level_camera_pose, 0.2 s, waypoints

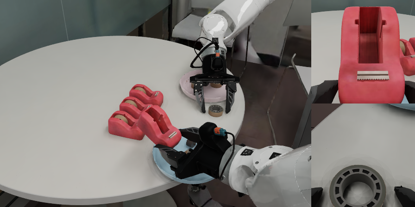R 175 553 769, -2 65 -76, -100 0 3, 58. L 28 468 539, -68 24 69, 69 -9 72, 50. Camera 562, 0 57 82, 100 0 0
R544638442498565424400500503058 L507617385432524569569491572050

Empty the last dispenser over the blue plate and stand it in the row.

L495620389423533555556492583008
